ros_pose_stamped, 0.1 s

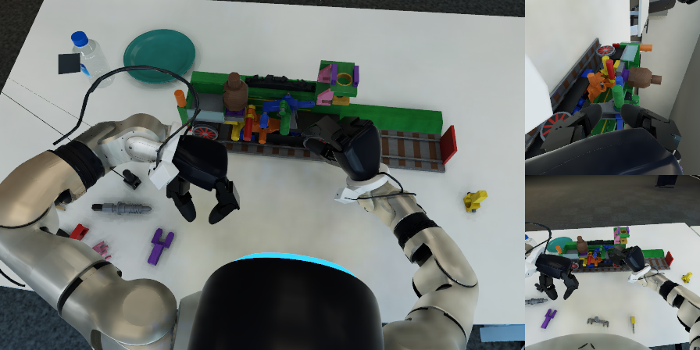R 365 -24 129, 45 83 -32, 11 30 95, 23, tips -15 64 132, -15 95 129, -51 38 63. L 183 128 150, -54 1 -84, -1 -100 0, 20, tips 4 65 126, 5 93 131, 43 37 57. Camera -4 10 699, 44 6 -90, 14 -99 0
right_pose: {position: {x: 0.3653, y: -0.0244, z: 0.1292}, orientation: {x: 0.182, y: 0.791, z: 0.562, w: 0.157}}
right_gripper: {position: 0.0233}
right_thumb: {thumb_x: -0.0151, thumb_y: 0.0637, thumb_z: 0.1319}
right_index: {index_x: -0.0150, index_y: 0.0945, index_z: 0.1291}
right_middle: {middle_x: -0.0507, middle_y: 0.0383, middle_z: 0.0629}
left_pose: {position: {x: 0.1830, y: 0.1280, z: 0.1501}, orientation: {x: -0.960, y: 0.003, z: 0.279, w: 0.002}}
left_gripper: {position: 0.0204}
left_thumb: {thumb_x: 0.0037, thumb_y: 0.0652, thumb_z: 0.1255}
left_index: {index_x: 0.0046, index_y: 0.0928, index_z: 0.1312}
left_middle: {middle_x: 0.0427, middle_y: 0.0370, middle_z: 0.0573}

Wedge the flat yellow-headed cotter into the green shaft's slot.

right_pose: {position: {x: 0.3451, y: -0.0404, z: 0.1447}, orientation: {x: 0.172, y: 0.833, z: 0.515, w: 0.100}}
right_gripper: {position: 0.0297}
right_thumb: {thumb_x: -0.0150, thumb_y: 0.0641, thumb_z: 0.1318}
right_index: {index_x: -0.0149, index_y: 0.0940, index_z: 0.1289}
left_pose: {position: {x: 0.1830, y: 0.1280, z: 0.1501}, orientation: {x: -0.961, y: 0.002, z: 0.278, w: 0.003}}
left_gripper: {position: 0.0272}
left_thumb: {thumb_x: 0.0036, thumb_y: 0.0657, thumb_z: 0.1254}
left_index: {index_x: 0.0045, index_y: 0.0923, index_z: 0.1310}
